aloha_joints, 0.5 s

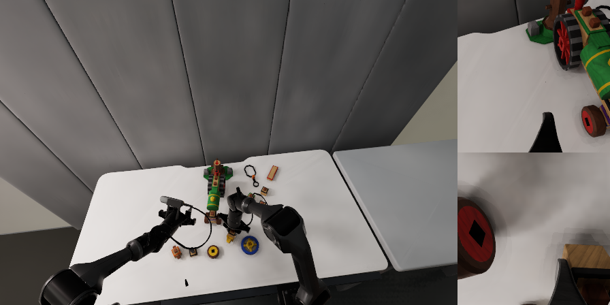R joints 31 121 -74 11 53 58, 293 -77 38, -12 7 -99, -56 -83 1, 31. L joints -35 83 -40 -75 -16 68, 349 115 183, 74 -26 -61, -35 -94 -2, 44. Camera -75 -47 1007, 65 -4 -76, -9 -100 -3
[-0.611, 1.454, -0.702, -1.302, -0.279, 1.195, 0.45, 0.540, 2.108, -1.287, 0.189, 0.928, 1.013, 0.31]

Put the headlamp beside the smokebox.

[-0.614, 1.454, -0.702, -1.306, -0.279, 1.198, 0.46, 0.546, 2.123, -1.286, 0.178, 0.904, 1.009, 0.00]
